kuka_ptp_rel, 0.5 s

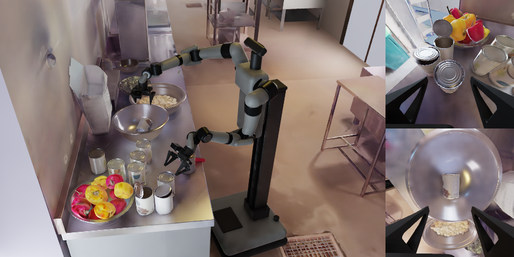R joints -59 46 -46 -85 -12 54 -82, 541 -301 240, 7 3 -100, 86 -52 5, 89. L joints 15 -9 0 -130 -7 58 12, 537 227 146, 82 26 -51, 30 -95 0, 89. Camera 895 1488 1280, -29 -77 -56, -94 35 0

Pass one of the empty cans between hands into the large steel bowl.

R: GRIP(90.0)
L: PTP_REL {A1 4.86, A2 1.41, A3 -0.43, A4 -3.35, A5 -3.81, A6 -4.11, A7 -5.89}
L: GRIP(90.0)
